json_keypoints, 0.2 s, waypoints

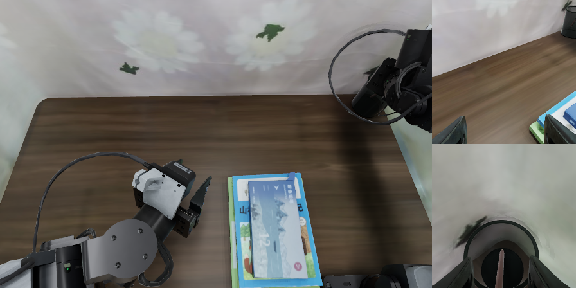R 428 -426 153, 68 -52 -52, -61 -79 1, 44. L 204 32 157, 82 -50 -28, -52 -85 -1, 60. Camera 56 -3 565, 45 -2 -89, -2 -100 1
{"right": {"points": [346.6, -363.5, 214.5, 447.2, -401.0, 152.2, 408.5, -451.7, 152.8]}, "left": {"points": [105.3, 91.7, 191.2, 182.7, -2.2, 156.8, 224.3, 65.6, 157.5]}}

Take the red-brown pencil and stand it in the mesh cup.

{"right": {"points": [330.0, -351.1, 227.9, 430.7, -388.5, 165.6, 391.6, -439.5, 166.2]}, "left": {"points": [105.6, 91.5, 191.3, 182.8, -2.7, 157.0, 224.8, 65.7, 157.7]}}
